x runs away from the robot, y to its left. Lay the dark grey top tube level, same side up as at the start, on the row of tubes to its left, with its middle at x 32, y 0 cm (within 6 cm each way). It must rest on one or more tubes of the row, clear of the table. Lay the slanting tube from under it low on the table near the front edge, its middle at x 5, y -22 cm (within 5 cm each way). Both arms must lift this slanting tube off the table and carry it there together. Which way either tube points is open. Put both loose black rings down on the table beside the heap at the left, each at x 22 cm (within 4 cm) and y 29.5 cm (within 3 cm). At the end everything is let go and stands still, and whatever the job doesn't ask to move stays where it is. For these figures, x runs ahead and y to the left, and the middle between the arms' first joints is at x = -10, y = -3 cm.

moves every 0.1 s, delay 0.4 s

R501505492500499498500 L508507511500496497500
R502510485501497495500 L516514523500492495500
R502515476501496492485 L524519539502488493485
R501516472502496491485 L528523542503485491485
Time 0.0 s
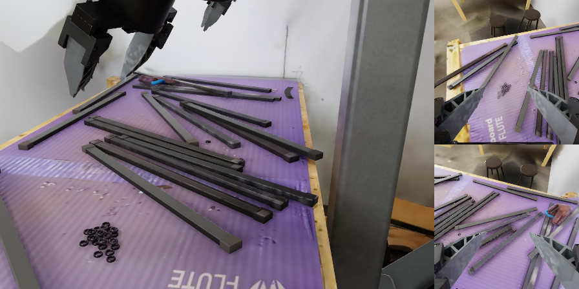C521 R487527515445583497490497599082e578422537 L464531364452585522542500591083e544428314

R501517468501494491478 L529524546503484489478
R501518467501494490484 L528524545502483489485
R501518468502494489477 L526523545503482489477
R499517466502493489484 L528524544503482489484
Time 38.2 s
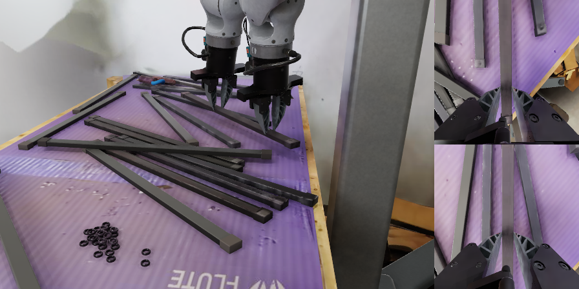C521 R497572488496598517586495551020e555457501 L524572443504599513585490551021e526460374

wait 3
R515499504501507500490 L503499497500507500490
R529499506501515500490 L506499493500515500490
R537500505500517500490 L507499491500518500490
R537500504499517500490 L506499491500518500490
R538500503499517500490 L506499492500518500490
R539500501500517500490 L506500492499518501490
R539500498500517500490 L505500492499518501490
R540501497500517500490 L505500492500518500490e483489509
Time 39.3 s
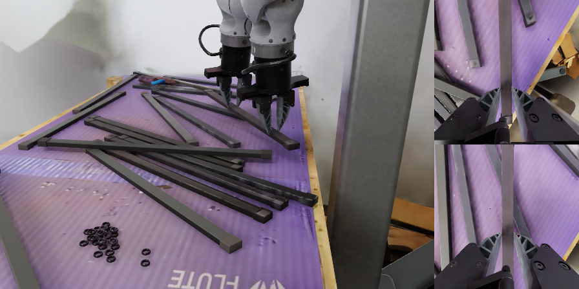C521 R508572490499598518594495532020e563457504 L526572441507599512594489533021e522458373

R539502494500517500490 L505502492500518500490e483489511
R540504492500517500490 L504504492499518501490
R530511494500513500490 L503510494499513501490
R521516494500508499490 L502516495500509501490
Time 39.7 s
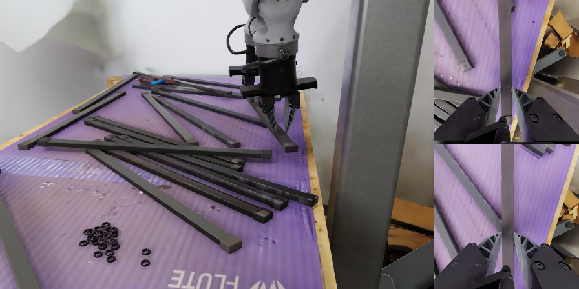C521 R523571490504598518600495507020e574457506 L528571438510599510599489508021e516455375

R510515496500504499490 L499516497500504501490
R505513498 L499513497
R501507499 L497508498
R501503499 L497504499
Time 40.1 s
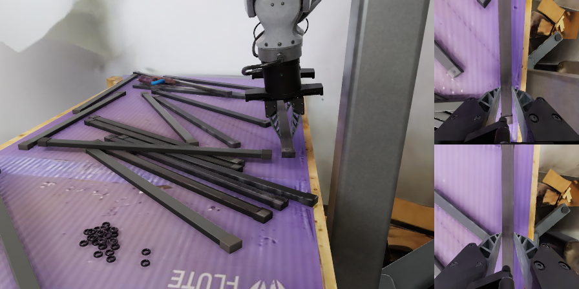C521 R535573488507598516599495488020e582457504 L530573436512599508599489489021e512452378

R500501499500500500516 L497502499499501501516
R500501499500500500516 L498502498499501501516
R500501499500500500512 L498501499500500501512
R500500499 L498500500
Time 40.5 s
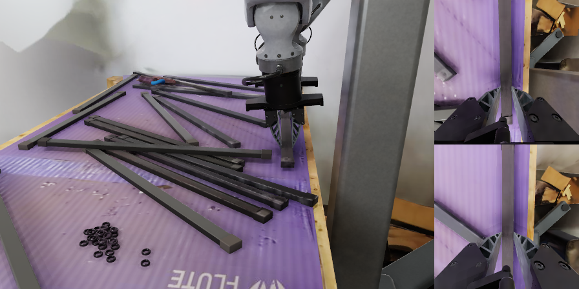C521 R538578487508598516599495485020e582459501 L531578435512599508598489485021e514454382

R500488498 L498489500
R499477498 L497478499
R493466502 L489466502
R487459503 L483458502
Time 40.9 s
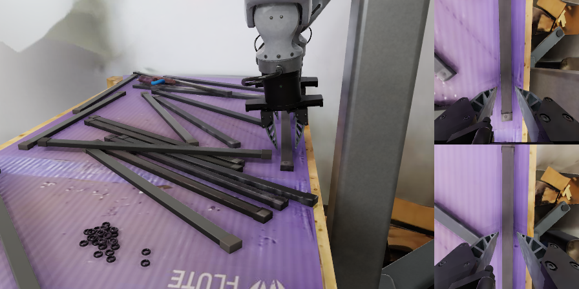C521 R538578487508598517599495484034e582459501 L531578435512599507598489485035e515454382

R482464504 L478463504
R480472504 L478472504
R488485503 L486486502e488488500
R495496501e502500499 L493496501e493493503
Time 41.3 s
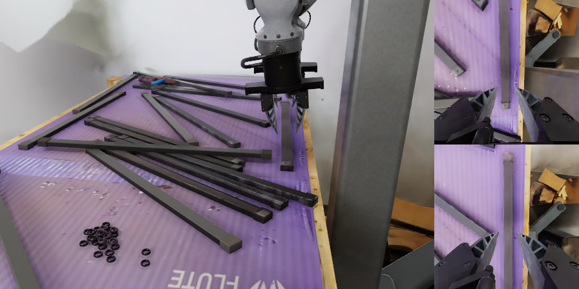C521 R536568487509598516598494484034e584456506 L529568435512599506598489485035e509450377

Re504502496 L498500499
R502501497
R502501498
R501501498 L498501501
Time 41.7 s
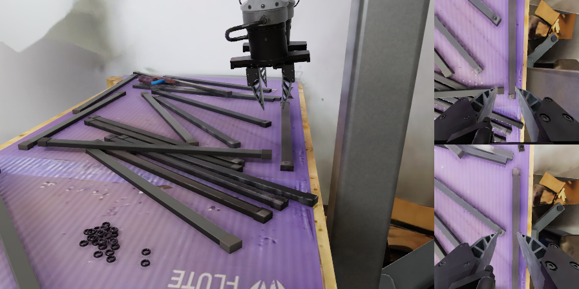C521 R530558488507598517599495484034e582453511 L523558436512599507598489485035e503444373

R501501498 L498501501
R501501498
R501501498
R501500498
R501500499
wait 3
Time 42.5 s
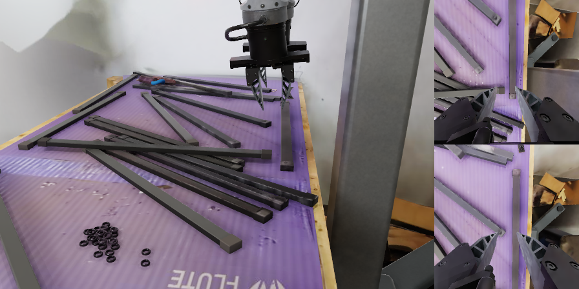C521 R530558488508598517599495484034e583453510 L523558436512599507598490485035e502444374

hold
hold
hold
hold
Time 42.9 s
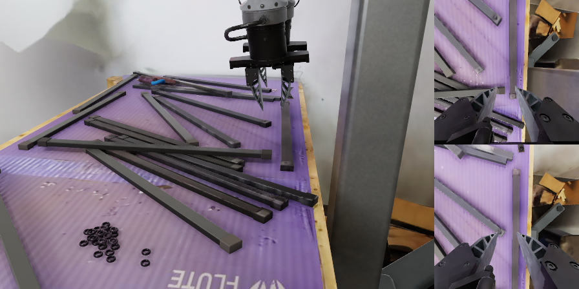C521 R530558488508598516599495484034e583453510 L523558436512599507598490485035e502444374

hold
hold
hold
hold
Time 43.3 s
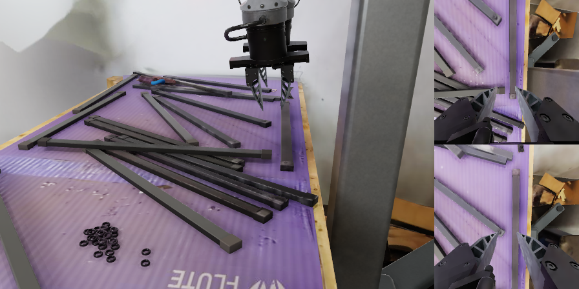C521 R530558488508598516599495484034e583453510 L523558436511599507598490485035e502444374

hold
hold
hold
hold
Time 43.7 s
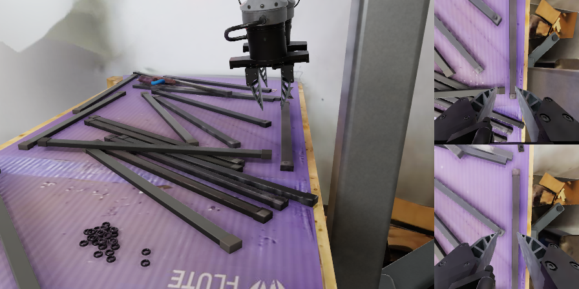C521 R530558488508598516599495484034e583453510 L523558436511599507598490485035e502444374

done
